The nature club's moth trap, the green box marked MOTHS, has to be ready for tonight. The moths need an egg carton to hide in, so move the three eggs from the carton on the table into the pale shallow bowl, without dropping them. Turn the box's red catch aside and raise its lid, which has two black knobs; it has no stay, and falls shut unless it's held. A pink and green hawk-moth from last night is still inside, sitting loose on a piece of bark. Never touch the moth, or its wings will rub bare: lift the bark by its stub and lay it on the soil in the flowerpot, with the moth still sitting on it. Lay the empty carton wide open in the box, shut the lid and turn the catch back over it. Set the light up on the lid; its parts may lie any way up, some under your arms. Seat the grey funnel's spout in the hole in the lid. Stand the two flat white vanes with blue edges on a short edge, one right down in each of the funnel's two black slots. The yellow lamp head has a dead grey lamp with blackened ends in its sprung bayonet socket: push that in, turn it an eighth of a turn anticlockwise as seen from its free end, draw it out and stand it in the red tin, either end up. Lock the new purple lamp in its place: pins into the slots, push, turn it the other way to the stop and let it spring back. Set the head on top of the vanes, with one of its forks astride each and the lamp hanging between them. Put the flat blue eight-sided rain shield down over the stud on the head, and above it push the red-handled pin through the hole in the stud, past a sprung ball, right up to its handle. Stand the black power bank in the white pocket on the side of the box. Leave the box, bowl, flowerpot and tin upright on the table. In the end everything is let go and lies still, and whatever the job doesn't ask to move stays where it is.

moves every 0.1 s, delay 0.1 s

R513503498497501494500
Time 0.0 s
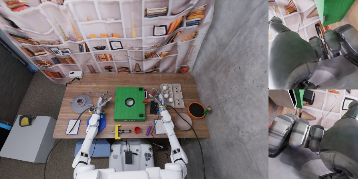C560 R541785405410493543463461416094e584767263 L446789399593498538468546582094e411766258

R525505497494503488500
R540505495493505482495
R543506493491504478495
R548507493490505477491
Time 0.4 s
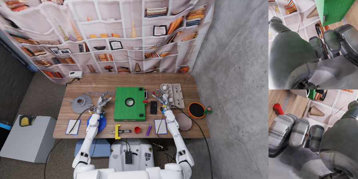C560 R556789404414520547449463422090e593761259 L446789399593498538468546582094e411766258

R548505493491505478493
R547507492491504478488
R548509492490505478491
R548510492490505478488
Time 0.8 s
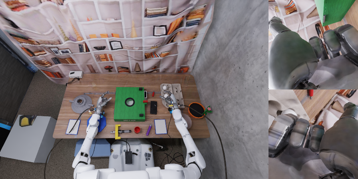C560 R577792402430552548433473431072e605751257 L446789399593498538468546582094e411766258

R546511492489505478492
R542513493489505478500
R537514494489505478500
R522517496491505482500
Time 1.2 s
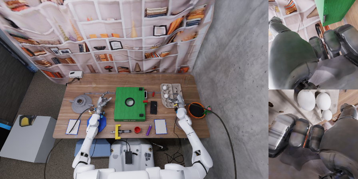C560 R596798399455578543421488440063e610744259 L446789399593498538468546582094e411766258

R509518499492504485500
R498512500495501493500
R495503501
hold
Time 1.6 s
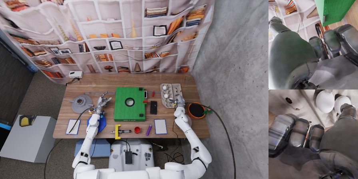C560 R598803399467586539418494444063e610743263 L446789399593498538468546582094e411766258

hold
hold
R498510499
R497519498
R498522497
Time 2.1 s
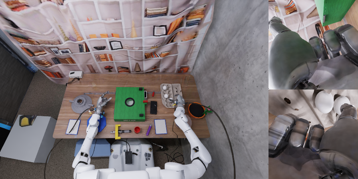C560 R597805399467586539418495443063e609744264 L446789399593498538468546582094e411766258

R500519497
R501516498
R501515499
R500511499
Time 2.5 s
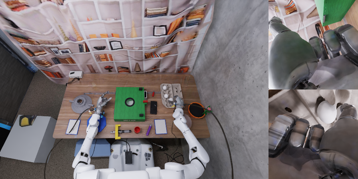C560 R597812398467586539418494443063e607746264 L446789399593498538468546582094e411766258

R501505499
R501500500501501499495
R501499500501501499495
R499501500500500500489
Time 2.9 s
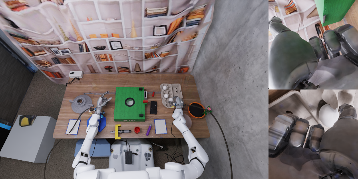C560 R597813398468586539417495444059e607747264 L446789399593498538468546582094e411766258

R500501500500500500489
R500500500500500500489
R500500500500500500489
R501501500500500500489
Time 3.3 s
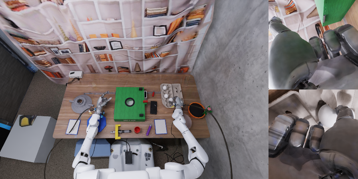C560 R597812398468586540418495444040e607747264 L446789399593498538468546582094e411766258

R501501499499500500489
R501501499499500500495
R501501499500500500495
R501495499500500500495
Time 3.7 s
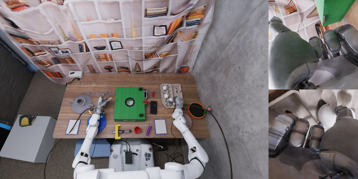C560 R597812398467586539418495444039e607746264 L446789399593498538468546582094e411766258

R501489499500500500505
R501474500
R501462501
R501472502
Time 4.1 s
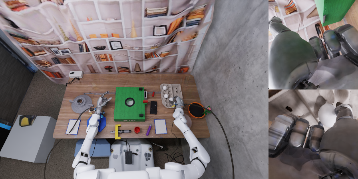C560 R597805398467586538418494444039e609745263 L446789399593498538468546582094e411766258

R500488503
hold
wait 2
R504490488500501501500
R507481477
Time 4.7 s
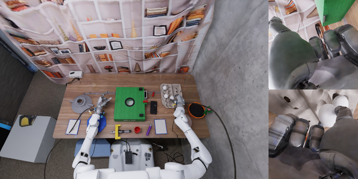C560 R597801396466586539418493444039e612741260 L446789399593498538468546582094e411766258

R514474464500501500500
R515475455499500501500
R518484448497497499500
R519490447497495498500
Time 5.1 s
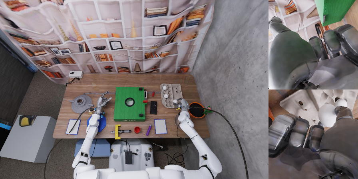C560 R603792380465586537418491443039e618733246 L446789399593498538468546582094e411766258

R520501445496494497500e505486445
R521508444495492496500e499495445
R521516445493491497500
R521520447493490496500
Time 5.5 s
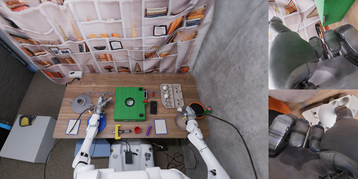C560 R610795359465590526426491434039e621726228 L446789399593498538468546582094e411766258

R522525452493489495500
R521530455492488494500
R515532472495493496500
R509534486498498499500
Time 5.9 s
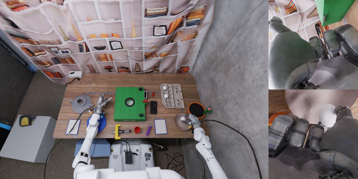C560 R618805343469594514435490424039e620723218 L446789399593498538468546582094e411766258

R502529494
R500522497
R500512500
R500508501
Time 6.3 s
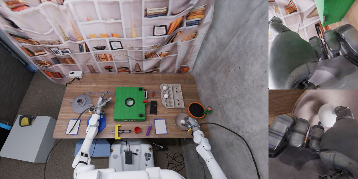C560 R618815342469594513436489424039e620724219 L446789399593498538468546582094e411766258

R500503501
hold
R500499501500499499520
R500499501500499499520
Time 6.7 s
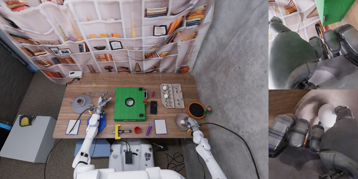C560 R619815342469594513436489424044e620725220 L446789399593498538468546582094e411766258

R500499501500500500510
hold
hold
hold
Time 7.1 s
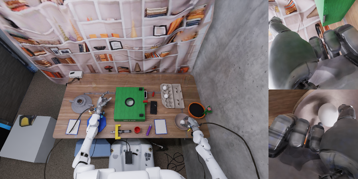C560 R619815342469594513436489424053e620724219 L446789399593498538468546582094e411766258

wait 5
R500491500
R500481500
R499470502504500501500
R499464504508500502500
R494473522511498503500
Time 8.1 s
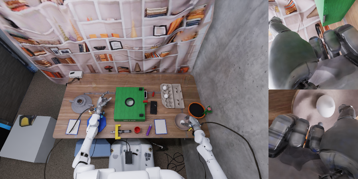C560 R618805343467593517436492424053e620724218 L446789399593498538468546582094e411766258

R489483540514497503500
R484493550511495502500
R483501550506494501500
R482502552504494500505
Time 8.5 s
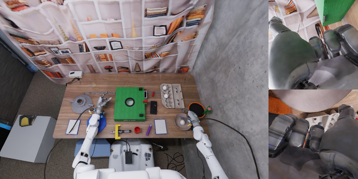C560 R612800361462588528442501419053e620727227 L446789399593498538468546582094e411766258

R482504552503494499505e498518547
R481505552501493498500e492526545
R477502555501493499500
R475498556502492498500
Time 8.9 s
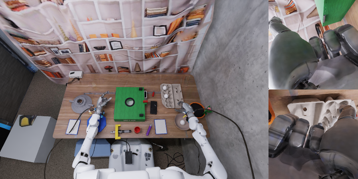C560 R604802381462589526449504414057e618734246 L446789399593498538468546582094e411766258

R474500555501492498500
R473499554500491498500
R473497554500491497500
R477495547500493496500
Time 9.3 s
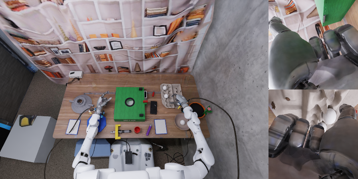C560 R593804400463591521461506408057e610741265 L446789399593498538468546582094e411766258

R479495540499494497500
R489496522500496498500
R497497509
R501501501
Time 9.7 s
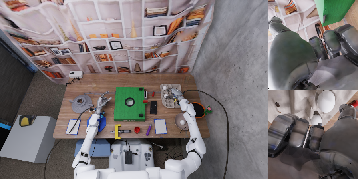C560 R588802410465592519467507406057e604742277 L446789399593498538468546582094e411766258

hold
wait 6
R499510500
R498519500
R499522499
